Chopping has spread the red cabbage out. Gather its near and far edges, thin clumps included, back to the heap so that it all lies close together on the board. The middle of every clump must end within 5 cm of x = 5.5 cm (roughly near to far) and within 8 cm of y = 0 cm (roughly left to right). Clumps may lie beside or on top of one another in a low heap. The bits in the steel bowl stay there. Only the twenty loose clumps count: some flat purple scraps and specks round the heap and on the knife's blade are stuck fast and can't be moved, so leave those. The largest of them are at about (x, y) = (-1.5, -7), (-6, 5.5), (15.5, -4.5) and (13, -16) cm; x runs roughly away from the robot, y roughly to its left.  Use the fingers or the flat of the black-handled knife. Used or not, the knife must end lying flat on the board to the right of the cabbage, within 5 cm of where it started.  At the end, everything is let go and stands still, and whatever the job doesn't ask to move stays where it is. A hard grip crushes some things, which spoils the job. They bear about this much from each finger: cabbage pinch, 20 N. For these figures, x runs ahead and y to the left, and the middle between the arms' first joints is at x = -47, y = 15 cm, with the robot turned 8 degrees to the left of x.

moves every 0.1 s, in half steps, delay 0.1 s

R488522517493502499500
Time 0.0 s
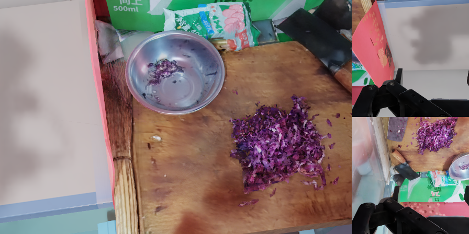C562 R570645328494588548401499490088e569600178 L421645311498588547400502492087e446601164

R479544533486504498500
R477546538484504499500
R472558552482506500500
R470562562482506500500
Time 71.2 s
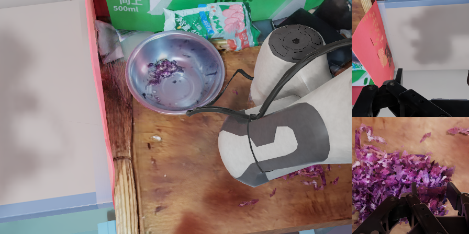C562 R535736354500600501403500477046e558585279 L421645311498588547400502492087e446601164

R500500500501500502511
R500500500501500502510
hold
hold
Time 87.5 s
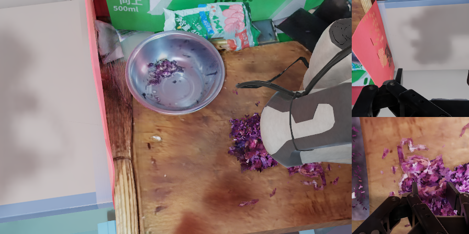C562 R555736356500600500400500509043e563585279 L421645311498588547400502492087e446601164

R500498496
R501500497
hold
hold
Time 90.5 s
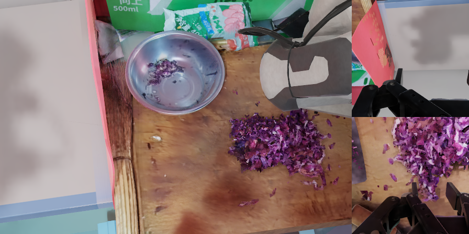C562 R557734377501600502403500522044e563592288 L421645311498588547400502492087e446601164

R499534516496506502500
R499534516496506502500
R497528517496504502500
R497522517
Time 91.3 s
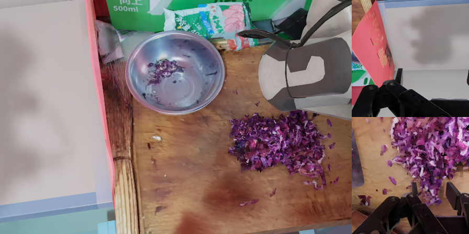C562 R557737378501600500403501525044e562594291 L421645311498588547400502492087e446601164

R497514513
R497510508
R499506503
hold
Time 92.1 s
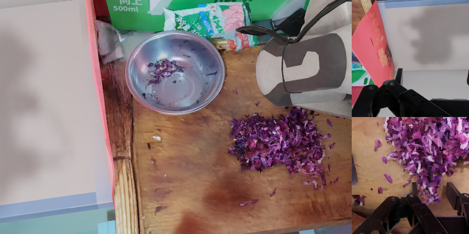C562 R557740380500600500403500526044e562596293 L421645311498588547400502492087e446601164

R500496496
R500496496
R500494496
R500494496
R500496496
R500496496
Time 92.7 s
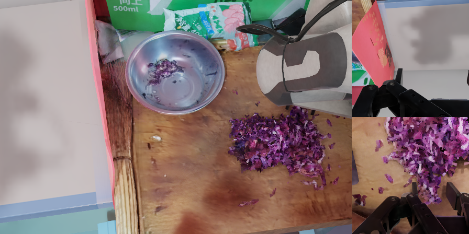C562 R557739380500600499403500525044e562596293 L421645311498588547400502492087e446601164

R500498496
R500500496
R500500496
R500502496
hold
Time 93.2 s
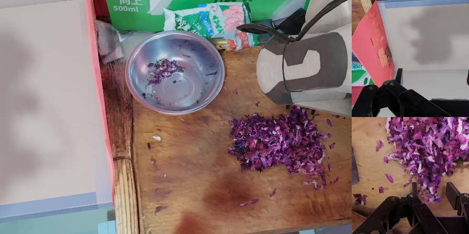C562 R557739380500600499403500525044e562596293 L421645311498588547400502492087e446601164

hold
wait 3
R500504500503504501500
R500506500502508499500
R500510500502508499500
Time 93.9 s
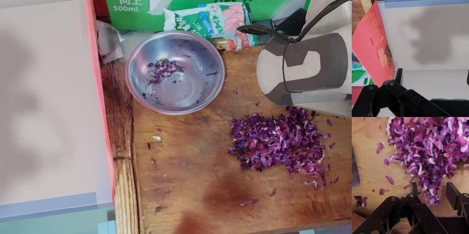C562 R557739379500600499403500526044e562595293 L421645311498588547400502492087e446601164

R501512502502506499500
R500514504
R501516506
R500518509
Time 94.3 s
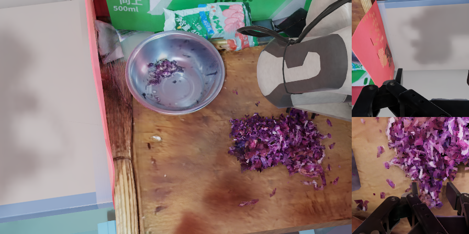C562 R557740378500600498404500527044e562595293 L421645311498588547400502492087e446601164

R500522509
R501520511
R499520512
R500518513504504500500
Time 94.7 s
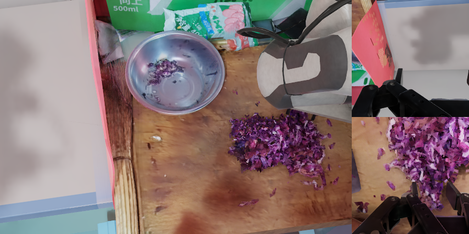C562 R557740378500600498404501527044e562596293 L421645311498588547400502492087e446601164

R500516513504504500500
R500516513
R500516513
R501516511
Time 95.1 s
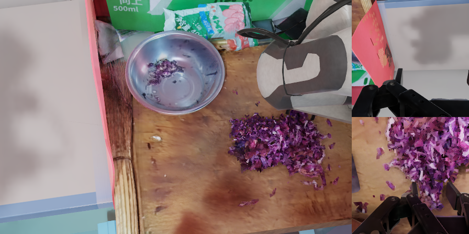C562 R557741378500600499404500527044e562596293 L421645311498588547400502492087e446601164

R500512509
R501506506
R501504506
R501504506
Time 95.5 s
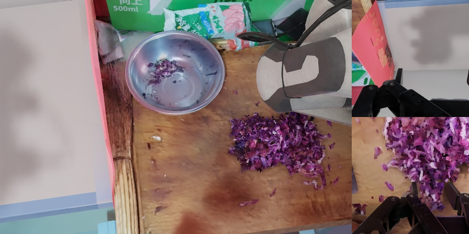C562 R557742379500600500404500529044e562597294 L421645311498588547400502492087e446601164

R500504504
R500502504
hold
hold
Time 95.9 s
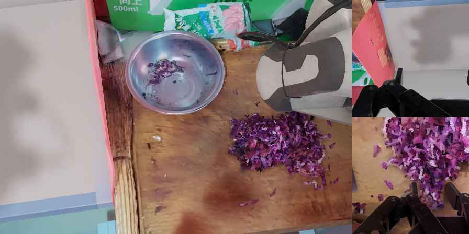C562 R557742379500600500404500529044e562597294 L421645311498588547400502492087e446601164

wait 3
R499502494
R497504490
R497502490
R497498490
R497498490
R497498490
R497498490
R497498490
R497498490
R497498490
R497498490
R497498490
R498498492
R500498491
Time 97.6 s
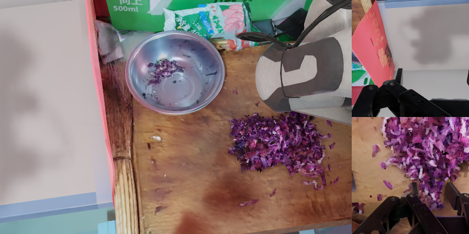C562 R557743379500600500404500528044e561597294 L421645311498588547400502492087e446601164

R501498493
R503498496
hold
hold
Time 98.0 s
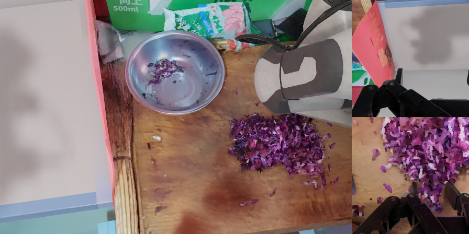C562 R556743378500600500404500528044e561597294 L421645311498588547400502492087e446601164

R504498503
R504498503
R504498503
R504498503
R504498503
R504498503
R504498503
R504498503
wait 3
R496498502
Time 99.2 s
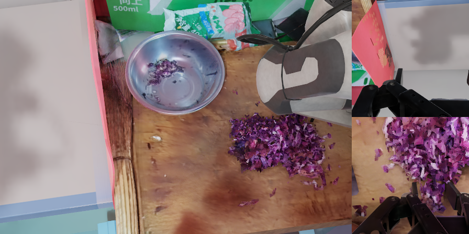C562 R557743378500600499404500529044e562597294 L421645311498588547400502492087e446601164

R495498503
R495498503
R495498503500500500489
R496498502500500500489
R496498502500500500490
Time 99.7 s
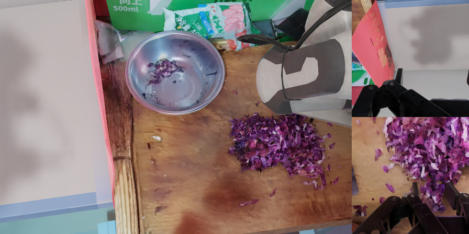C562 R557742378500600500404500529038e562597294 L421645311498588547400502492087e446601164

hold
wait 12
R503492505
R504482507
R503462505
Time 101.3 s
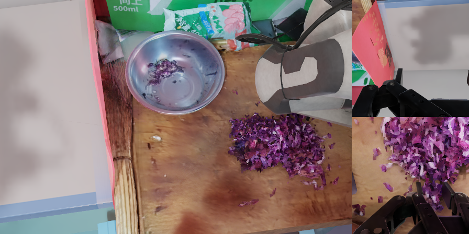C562 R556742379500600500404500529033e562596293 L421645311498588547400502492087e446601164

R504446500
R502442481
R502444463
R501462439
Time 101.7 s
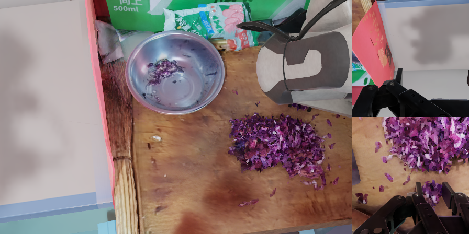C562 R556735380500600501404500529033e562594291 L421645311498588547400502492087e446601164

R500480424
R500492420
R500496428
R502498441
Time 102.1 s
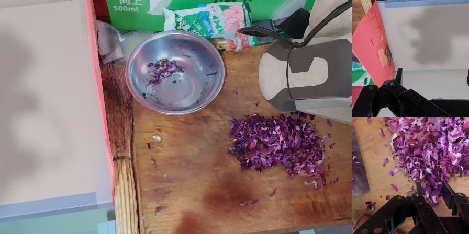C562 R556732372500600499404500529033e562589285 L421645311498588547400502492087e446601164

R502498459
R504502467
R503506474
R504510476
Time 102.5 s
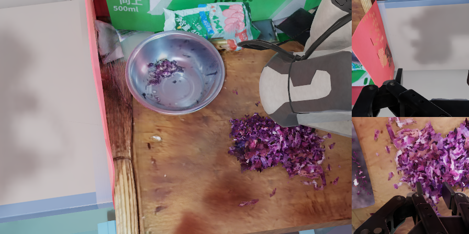C562 R556732366500600498404500529033e562587282 L421645311498588547400502492087e446601164

R503512479
R504514485
R504516489
R504512494
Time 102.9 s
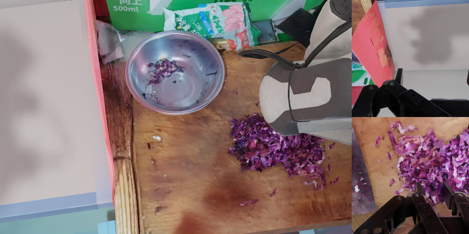C562 R556733364500600498404500529033e562587282 L421645311498588547400502492087e446601164

R503510496
R503508496
R504508498
R503508496
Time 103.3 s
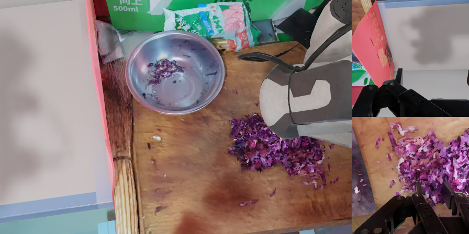C562 R556734364500600499404500529033e562587282 L421645311498588547400502492087e446601164

R504506498
R503504501
hold
hold
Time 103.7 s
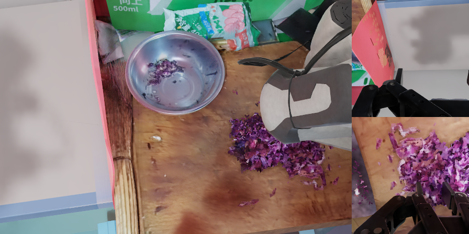C562 R556735363500600500404500529033e562587282 L421645311498588547400502492087e446601164

hold
hold
R499500503500500500509
R499500503500500500509
R499500503500500500508
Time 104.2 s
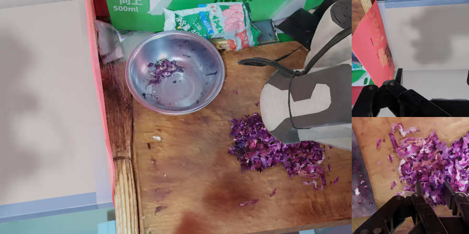C562 R556735363500600500404500529038e562587282 L421645311498588547400502492087e446601164

hold
hold
hold
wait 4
R494488479500494500533
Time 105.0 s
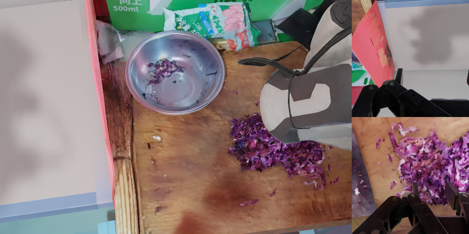C562 R556735363500600500404500529042e562587281 L421645311498588547400502492087e446601164

R487476455500488500533
R478466428500486500531
R471456407500484500521
R470450399501484502511
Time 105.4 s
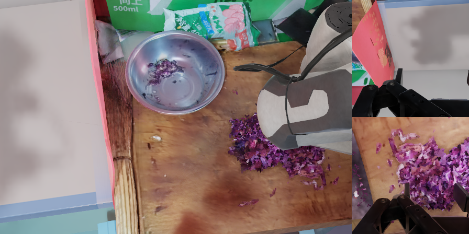C562 R554734360501600499403501525068e561586279 L421645311498588547400502492087e446601164

R471474403501484502500
R479498412503484501500
R485518425503484501500
R488526436501488502500
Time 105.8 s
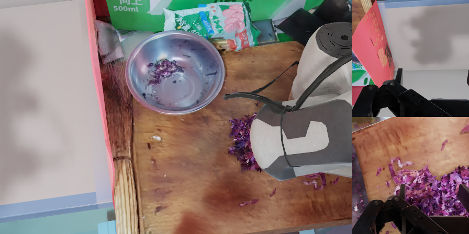C562 R550732349501600499402501519074e561582272 L421645311498588547400502492087e446601164

R492520453501490502500
R496518469501490502500
R498518479501490502500
R499520485501490502500
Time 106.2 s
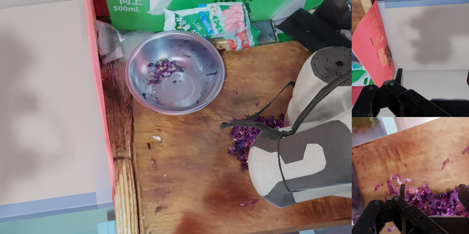C562 R548735344501600500401501516074e560582272 L421645311498588547400502492087e446601164

R500522487499490503500
R500522487499490503500
R500522487499490503500
R499522489501490502500
